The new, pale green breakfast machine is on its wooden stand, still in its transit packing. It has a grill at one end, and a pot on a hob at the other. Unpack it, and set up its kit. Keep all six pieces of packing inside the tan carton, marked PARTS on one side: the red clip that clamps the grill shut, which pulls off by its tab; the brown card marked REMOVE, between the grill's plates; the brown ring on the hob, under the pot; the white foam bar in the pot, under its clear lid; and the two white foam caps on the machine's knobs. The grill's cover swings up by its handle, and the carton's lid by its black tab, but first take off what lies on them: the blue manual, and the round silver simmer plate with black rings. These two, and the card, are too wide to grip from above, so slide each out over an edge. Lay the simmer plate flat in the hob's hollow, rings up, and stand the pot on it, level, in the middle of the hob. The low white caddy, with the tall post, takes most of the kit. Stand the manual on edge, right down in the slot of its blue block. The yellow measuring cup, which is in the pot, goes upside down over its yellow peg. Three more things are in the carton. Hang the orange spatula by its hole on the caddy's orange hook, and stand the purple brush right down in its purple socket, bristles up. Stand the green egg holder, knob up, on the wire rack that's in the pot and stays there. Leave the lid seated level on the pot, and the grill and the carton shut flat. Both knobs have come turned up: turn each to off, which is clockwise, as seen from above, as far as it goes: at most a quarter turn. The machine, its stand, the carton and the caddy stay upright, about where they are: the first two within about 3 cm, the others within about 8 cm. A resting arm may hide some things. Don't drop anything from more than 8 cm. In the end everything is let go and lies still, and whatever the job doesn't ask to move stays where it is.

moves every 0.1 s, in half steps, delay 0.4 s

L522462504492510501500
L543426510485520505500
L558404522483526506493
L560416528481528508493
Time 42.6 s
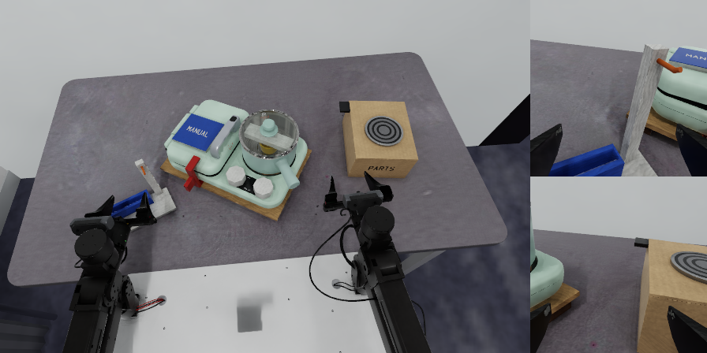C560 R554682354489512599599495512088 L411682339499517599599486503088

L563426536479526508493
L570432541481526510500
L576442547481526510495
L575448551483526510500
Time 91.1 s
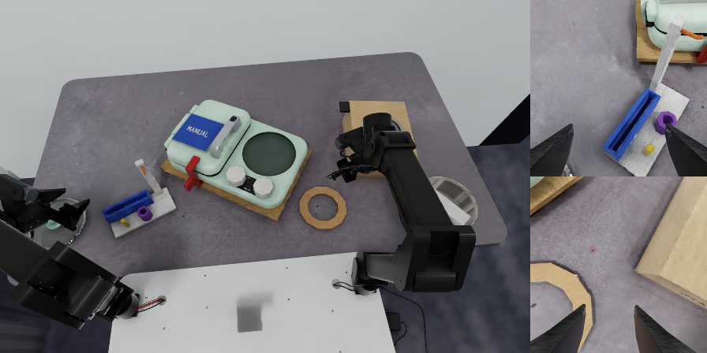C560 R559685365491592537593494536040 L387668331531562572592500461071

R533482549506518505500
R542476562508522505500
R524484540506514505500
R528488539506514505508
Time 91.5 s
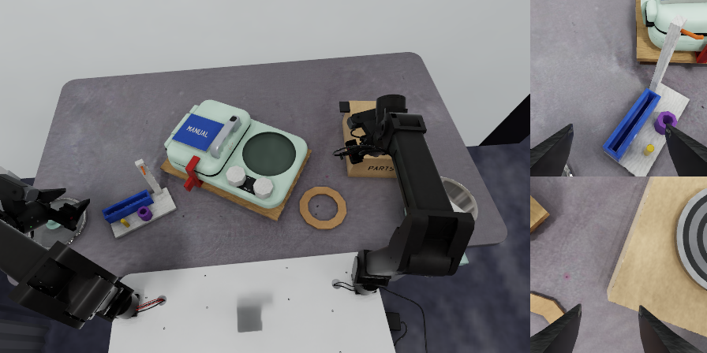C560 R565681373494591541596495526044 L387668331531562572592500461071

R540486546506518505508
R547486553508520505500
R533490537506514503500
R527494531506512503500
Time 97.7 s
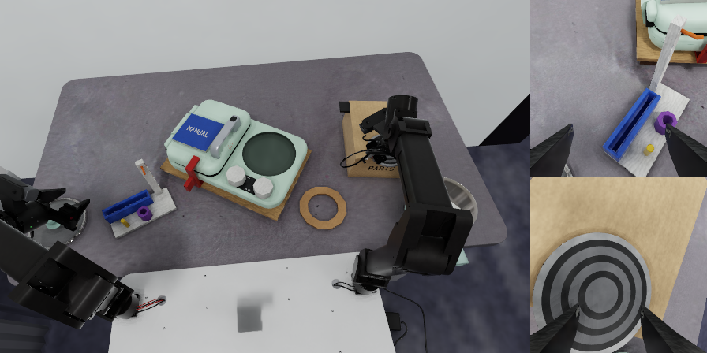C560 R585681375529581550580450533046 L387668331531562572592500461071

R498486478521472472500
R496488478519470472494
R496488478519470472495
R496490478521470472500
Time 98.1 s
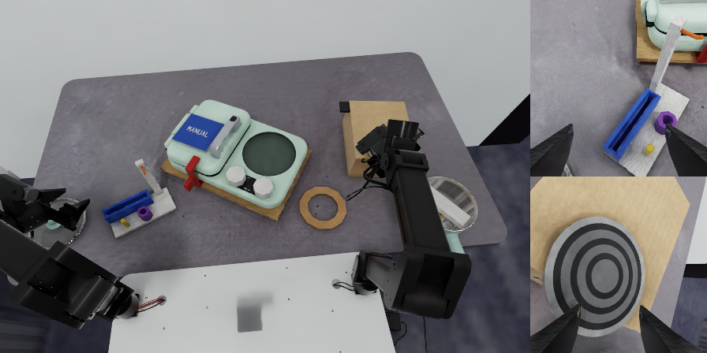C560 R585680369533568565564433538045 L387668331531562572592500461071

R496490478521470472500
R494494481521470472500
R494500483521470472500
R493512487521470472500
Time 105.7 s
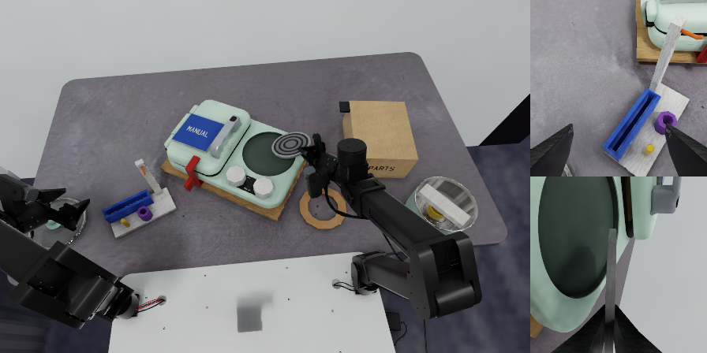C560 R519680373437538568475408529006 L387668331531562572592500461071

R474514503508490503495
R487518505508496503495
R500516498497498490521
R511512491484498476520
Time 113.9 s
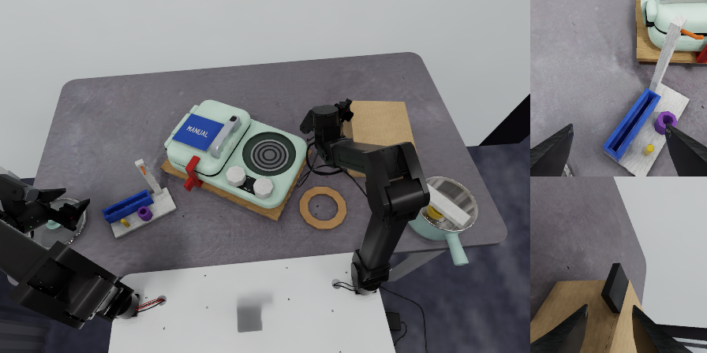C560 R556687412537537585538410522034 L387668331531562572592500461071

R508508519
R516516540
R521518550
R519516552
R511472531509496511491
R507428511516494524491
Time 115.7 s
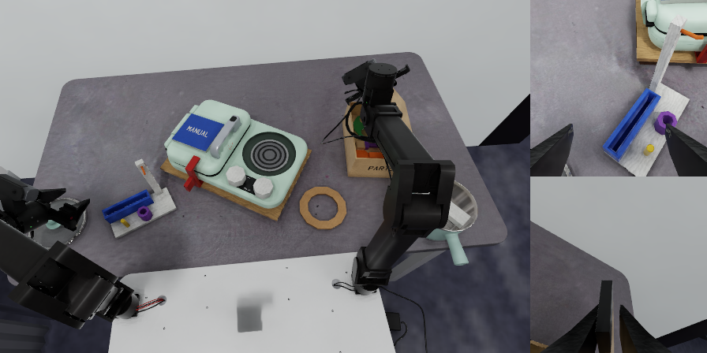C560 R580653422527529592579439496015 L387668331531562572592500461071

R555480497500496544500
R555484497500496544500
R555488495500496544500
R557492495500496542500
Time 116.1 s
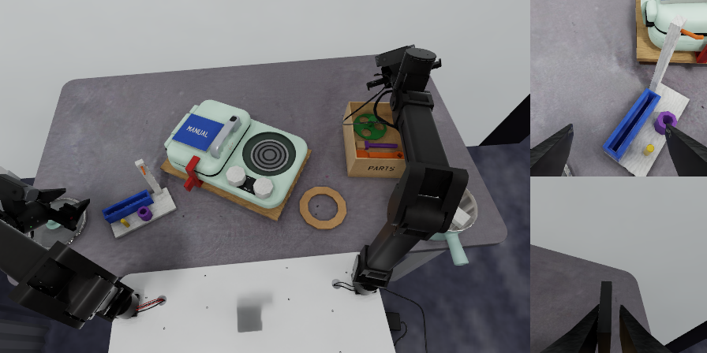C560 R592645421519533592592462494015 L387668331531562572592500461071

R557496495500496542500
R557500497500496542500
R557504497500496544500
R557508497500496544500
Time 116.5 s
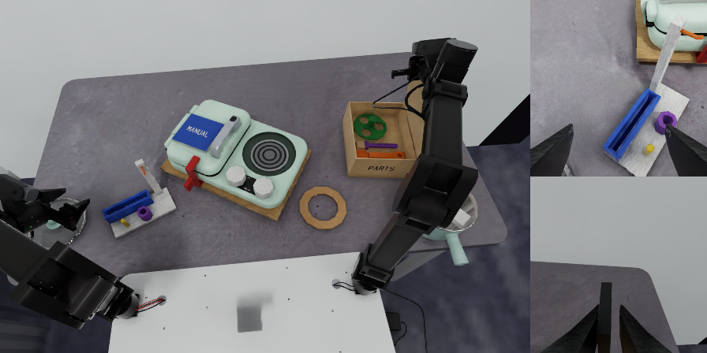C560 R605642421509536593599489494015 L387668331531562572592500461071

R557514495500496542500
R555516495500496542500
R551518497500496540500
R546520498500496538500
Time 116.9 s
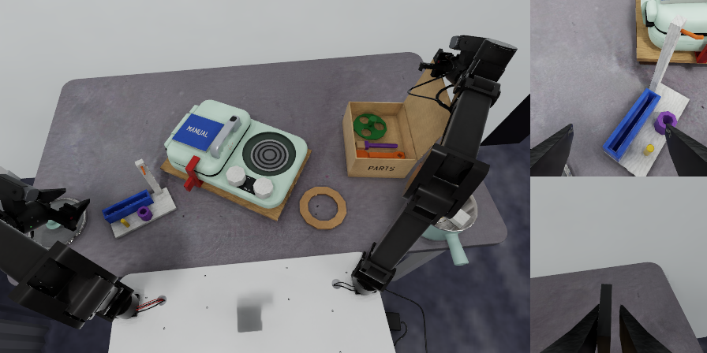C560 R619643420498536593598520495015 L387668331531562572592500461071

R518510500500496520515
R492500499500498502515
R487490485498498496508
R493484473
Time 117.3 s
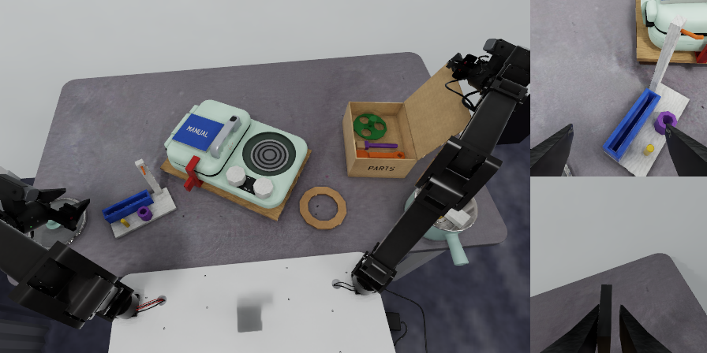C560 R630646420490534593591541495015 L387668331531562572592500461071

R499484470
R497490474
R494494479
R494494481500496496500
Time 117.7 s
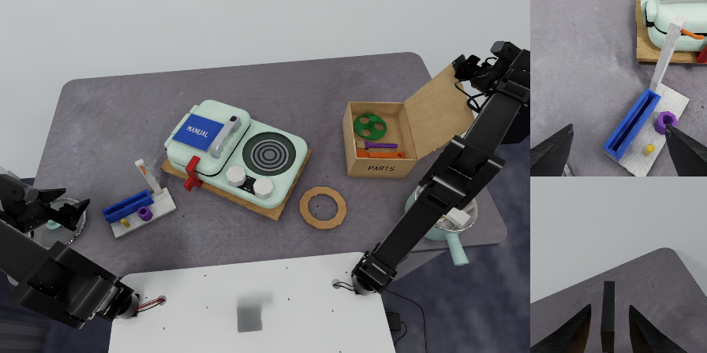C560 R630645418489535593590543495029 L387668331531562572592500461071

R496494482
R494492483
R494492483
R493494487
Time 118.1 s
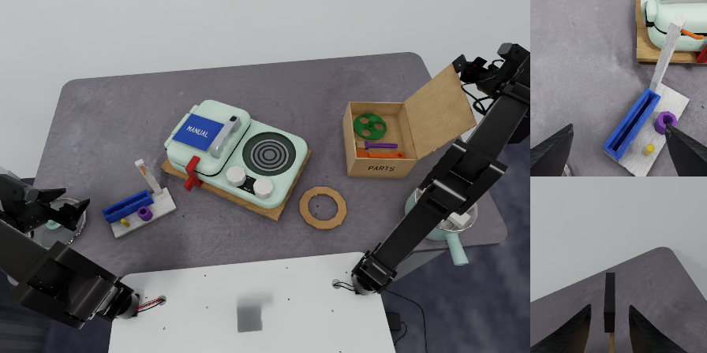C560 R630644414489535593590543494029 L387668331531562572592500461071

R495496493
R494498497
R492498497
R494498497
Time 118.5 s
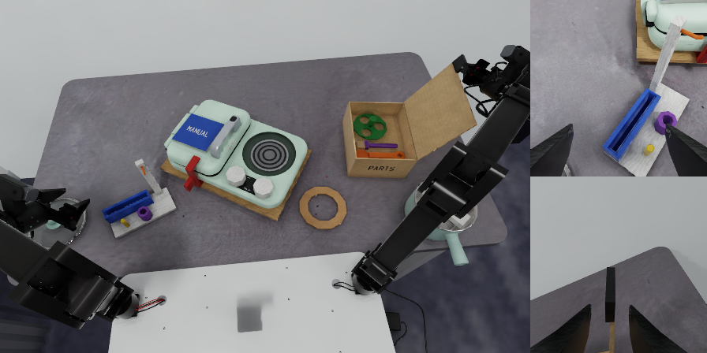C560 R630643411490535593590542494029 L387668331531562572592500461071

R494498497
R494498497
R494498497
R494498497
R494498497
R496498500
hold
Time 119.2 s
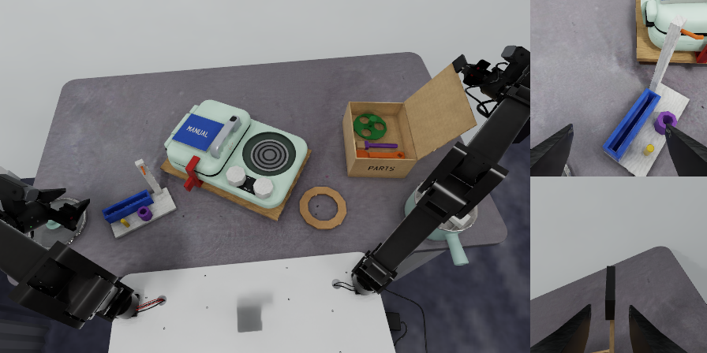C560 R630643411489535593591542495029 L387668331531562572592500461071

hold
R474468475497506510500
R450436451492514521500
R441434444488522525500
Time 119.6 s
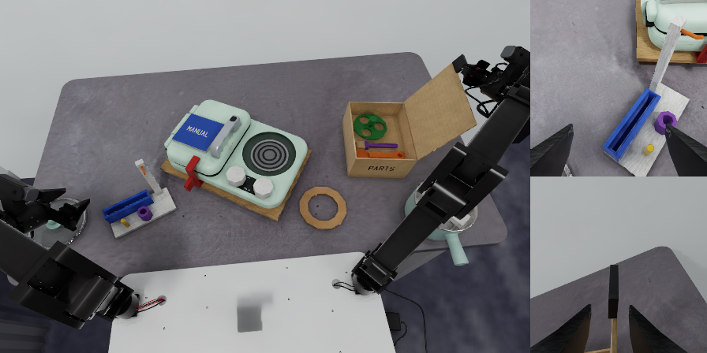C560 R629642410489535593590543495029 L387668331531562572592500461071

R444460450481524526500
R469494471484518521500
R474520477478522520500
R470530475474526520500
R462540474470530519500
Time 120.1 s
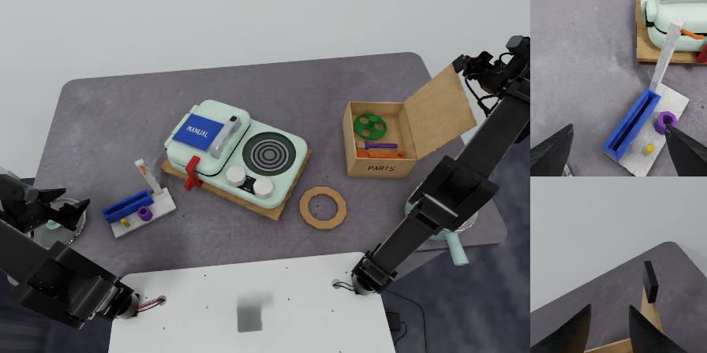C560 R620630401494539592584551484029 L387668331531562572592500461071

R466546475468530517500
R470556479468532517500
R472560479466532515500
R472560479466532515500
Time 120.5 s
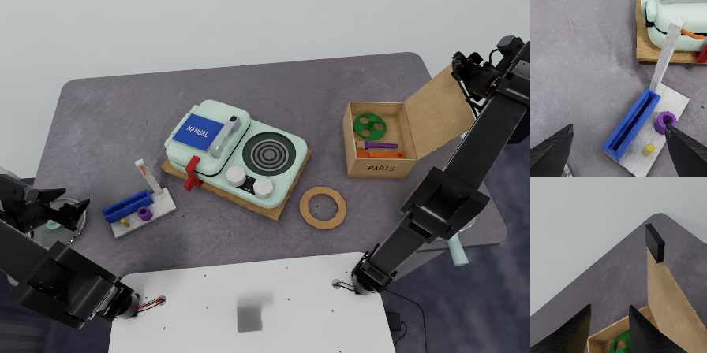C560 R613634397501552586575557465029 L387668331531562572592500461071

R472562479467532513500
R474564479467532513500
R474564481467532513500
R476568482467532513500
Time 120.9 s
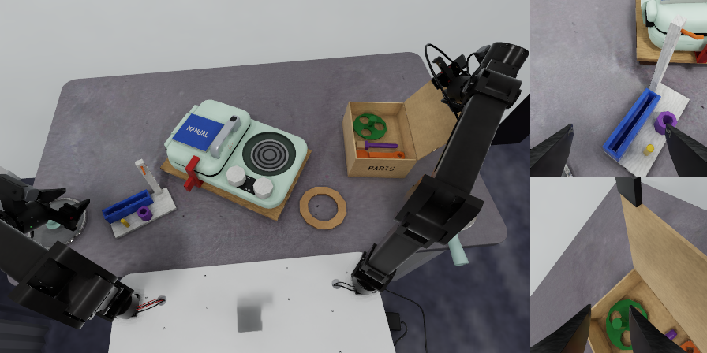C560 R606645394508569572561554442029 L387668331531562572592500461071

R476570482467532513500
R476568480465532513500
R474568479465532511500
R474566479465532511500
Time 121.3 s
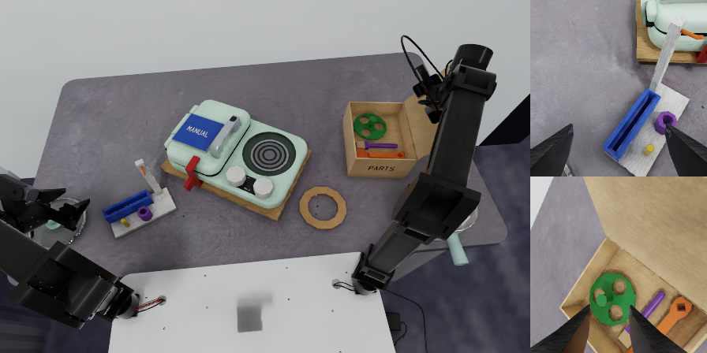C560 R600657391512583554546544423029 L387668331531562572592500461071

R474564481467532511500
R487540485477522506500
R489534485480520504500
R489534487480520502500
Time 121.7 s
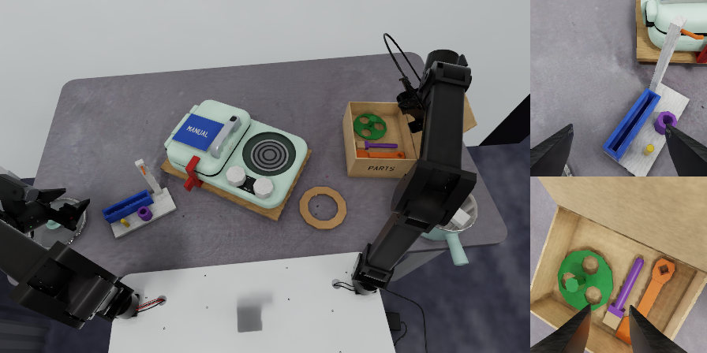C560 R593669388512594533528528408029 L387668331531562572592500461071

R483542486478520504500
R493526489484514500500
R497518490488512499500
R497518490488512499500
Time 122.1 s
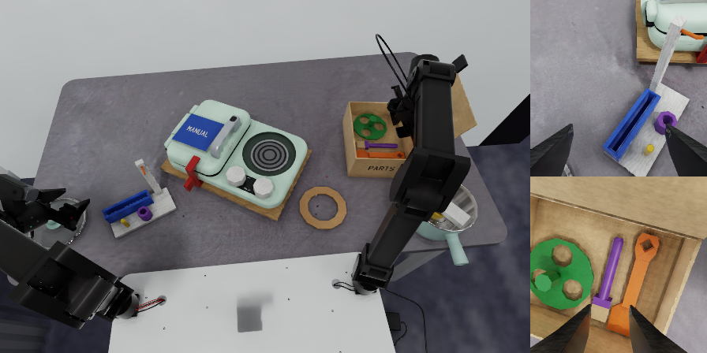C560 R590677386510598518515516403029 L387668331531562572592500461071

R495520489486510501500
R497518490488510501500
R497516492490508499500
R495516491490508499500
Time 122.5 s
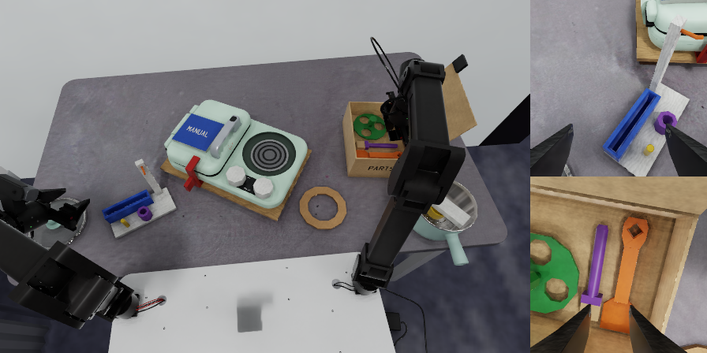C560 R587682385508599510508509401029 L387668331531562572592500461071

R495516491488508499500
R497514490488508499500
R501508492492506499500
R503504492494504497500
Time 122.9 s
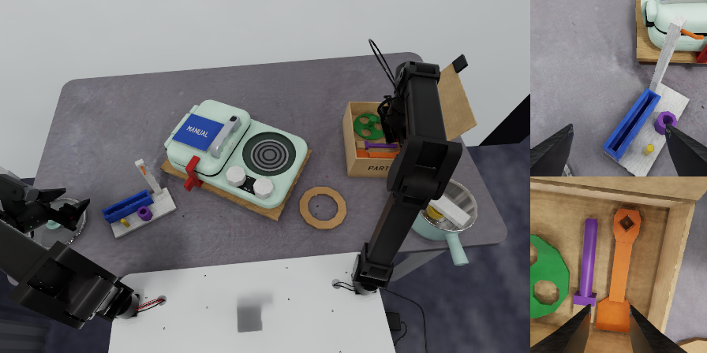C560 R586685385507600505504504400029 L387668331531562572592500461071

R503502494
R503502494
R503502494
R503502494
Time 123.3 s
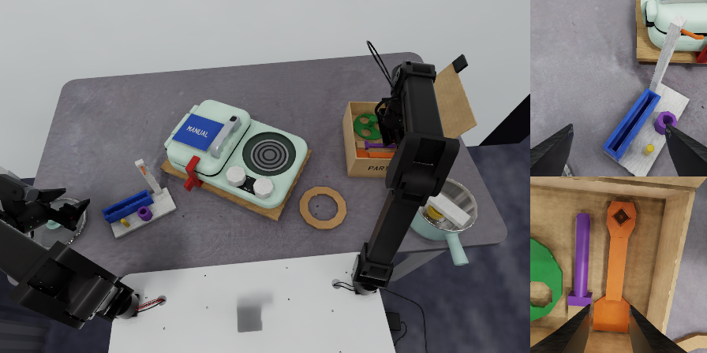C560 R585686384506600501501501400029 L387668331531562572592500461071

R503502494
R503502494
R505502494
R504500496
R504500496
R504500496
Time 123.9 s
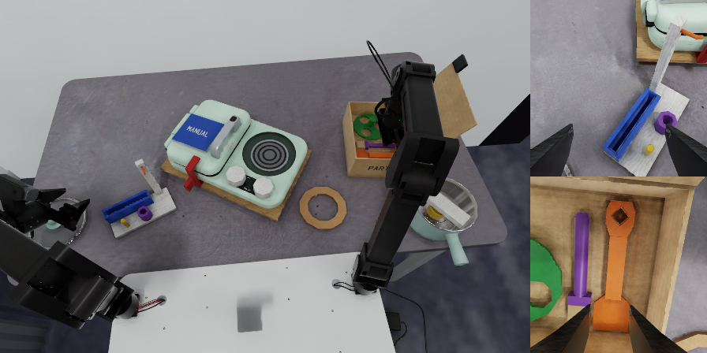C560 R585687384506600500501500400029 L387668331531562572592500461071

R504500498
R504502496
R504502496
R502502496
R502500496
R502500498
R504500498
R502530498500504498500
R502560498500508498500
R504576504500510498500
R503548508502506498500
R503542506
R502546502
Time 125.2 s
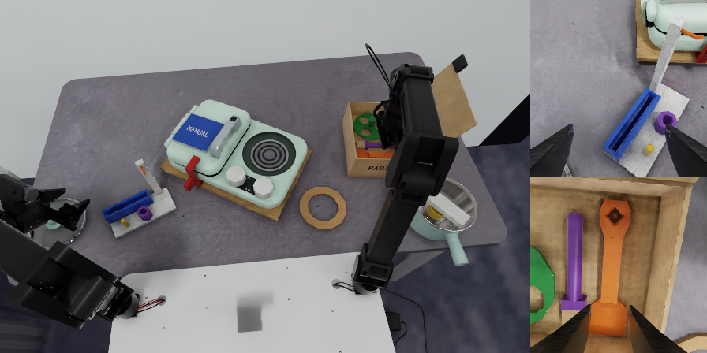C560 R585693383506600498498498400029 L387668331531562572592500461071

R502534500500500498477
R502514502500500498477
R504502502500502498489
R504502502500502498490
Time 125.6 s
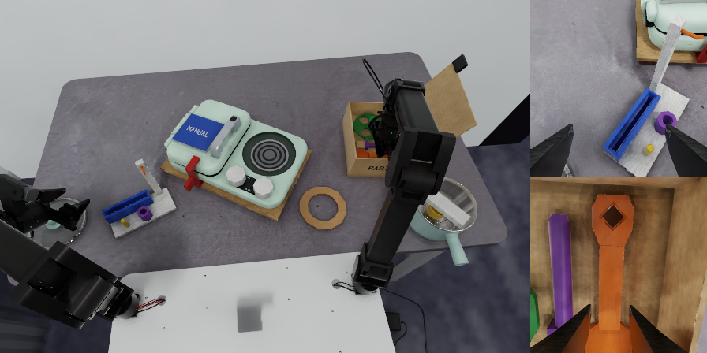C560 R585702383506600499496499400029 L387668331531562572592500461071

R504502500500500498490
hold
R502462500
R502422498
R501398494
R501396488
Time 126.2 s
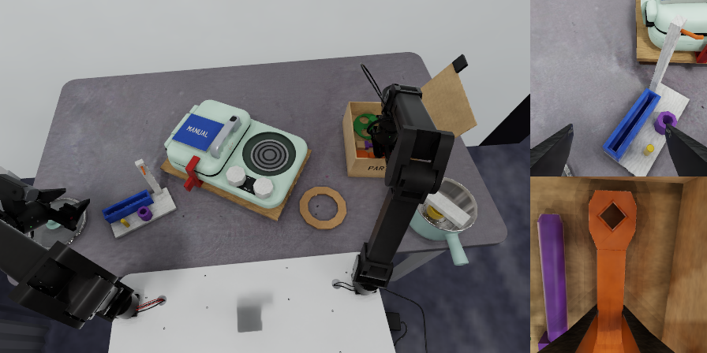C560 R585704384506600499496499400018 L387668331531562572592500461071

R501438486
R501480486
R501500490
R503500494
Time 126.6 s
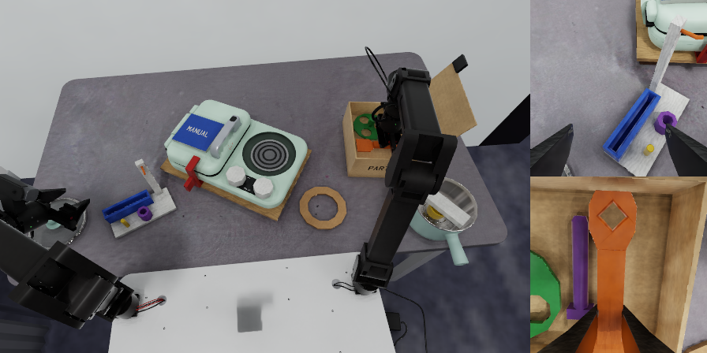C560 R585687385507600501496501400018 L387668331531562572592500461071

R502502496
R504500496
R504500496
R502500496
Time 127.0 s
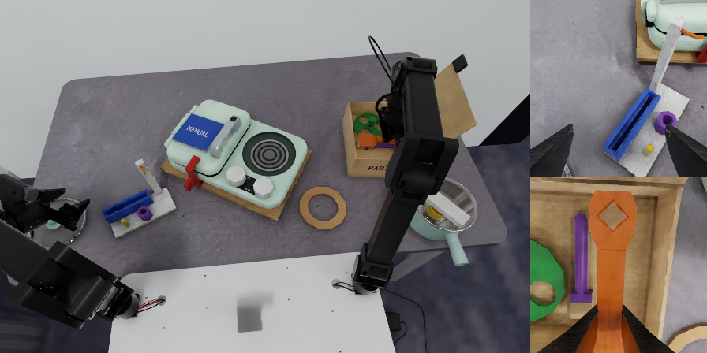C560 R585684384506600500496500400018 L387668331531562572592500461071

R502500496
R504502496
R504502496
R502500496
R504500498
R477490490507488495490
R450480481513476489490
R455478488513478489490
R455476492515478489490
R453478485515476487490
R457478488515478489490
R459478490515478489490
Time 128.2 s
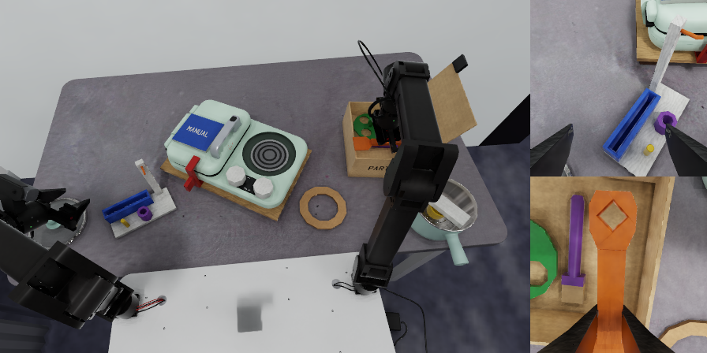C560 R577681381509599506506505400018 L387668331531562572592500461071

R451476485515474487490
R457478490513478489490
R457476490515478489490
R449476485517474488490
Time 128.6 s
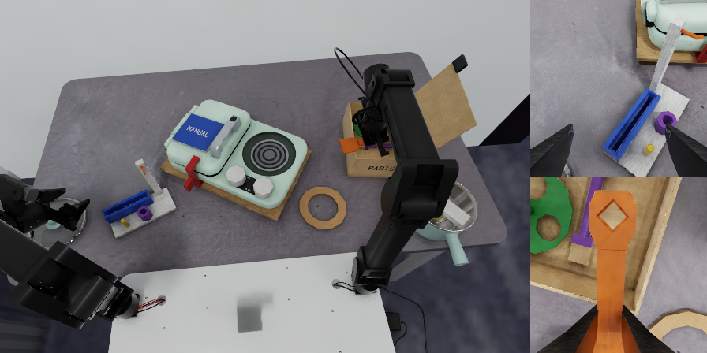C560 R568678379513598516520513403018 L387668331531562572592500461071

R457476488515478489490
R459476490517480490490
R451474487517476488490
R457476490515480489490
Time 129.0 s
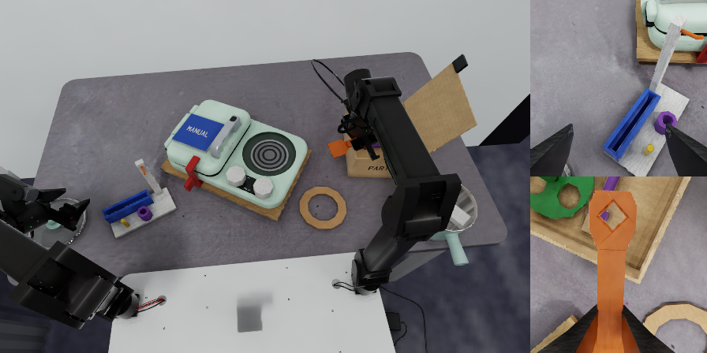C560 R557674375515595527538520409018 L387668331531562572592500461071

R459476492517480490490
R449476487519474488490
R457476490517478490490
R457478492517480490490
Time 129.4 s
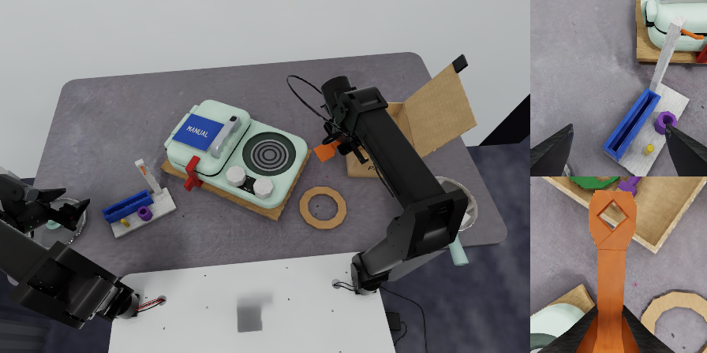C560 R546669372515591538553526419018 L387668331531562572592500461071

R447476489519476488490
R455478490515480491490
R455480490517480492490
R445480487519476488490
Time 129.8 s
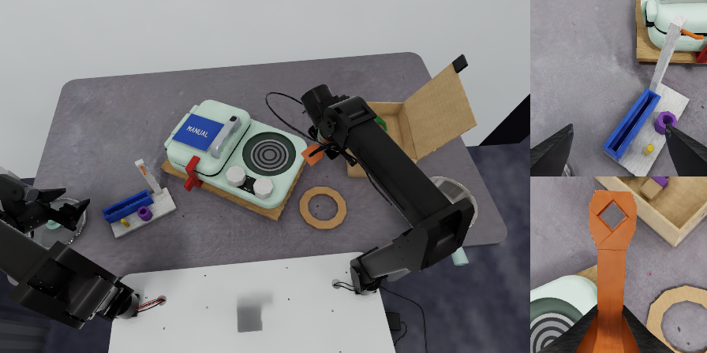C560 R538666370514587548565529429018 L387668331531562572592500461071

R451482489517480492490
R453484491517480492490
R443486489519476490490
R449488489517480492490
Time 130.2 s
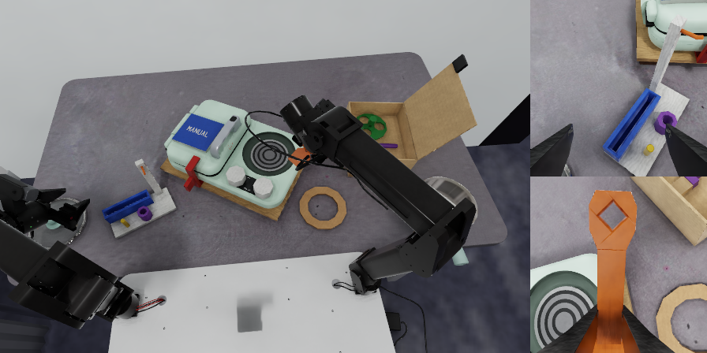C560 R526663366509582557577531444018 L387668331531562572592500461071

R449490489519480492490
R439494488521478490490
R443494489517480492490
R443496490517480492490
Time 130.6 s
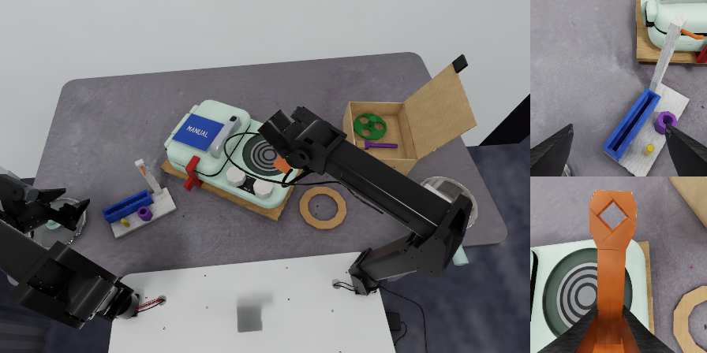C560 R515662363504576565585531459018 L387668331531562572592500461071

R439498486519478490490
R439500488519478492490
R439502488519480494490
R435504488519478494490
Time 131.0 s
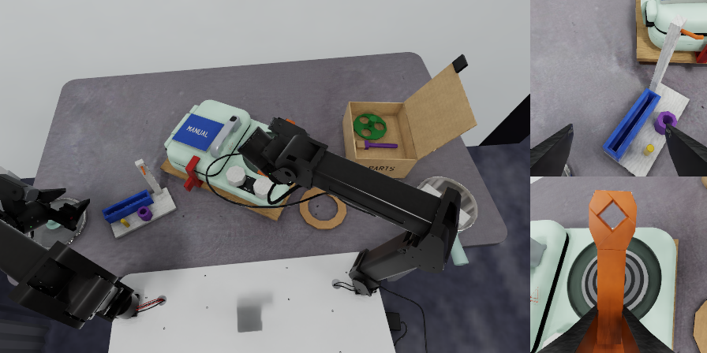C560 R502662359497569573593529477018 L387668331531562572592500461071

R433506486517478492490
R433508486517478492490
R431510485519480494490
R429512483519478494490
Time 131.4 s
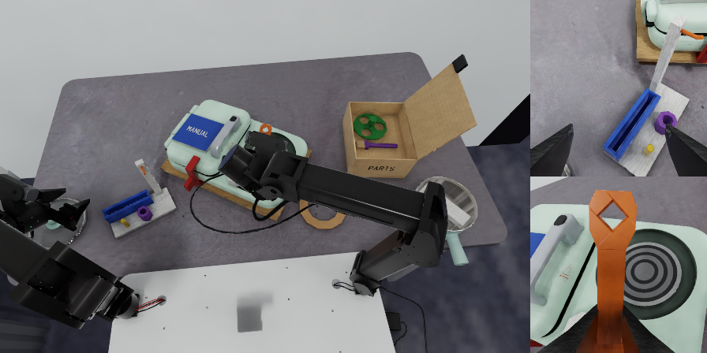C560 R489664355488562578596526494018 L387668331531562572592500461071

R457504492512486497490
R457504492512488497490
R443510489515484495490
R427518481517478494490
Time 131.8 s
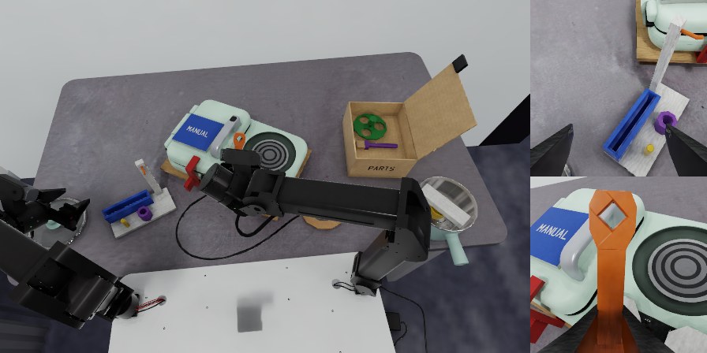C560 R477668351480556580597521510018 L387668331531562572592500461071

R453506491512486497490
R455504492514486497490
R443508489516484496490
R427516481517478494490
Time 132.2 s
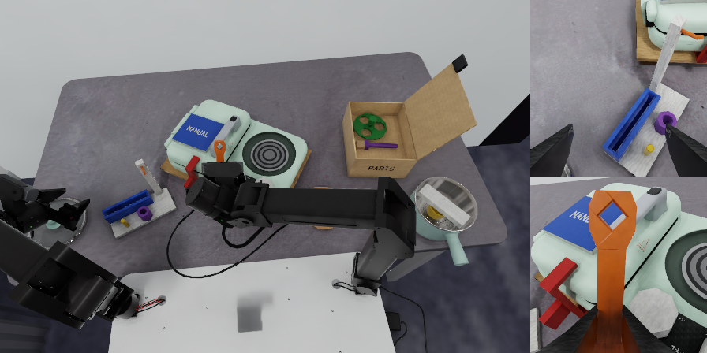C560 R467671348474552581596516521018 L387668331531562572592500461071

R453508489512486497490
R451500489512486499490
R437506486514482497490
R426516479515478495490
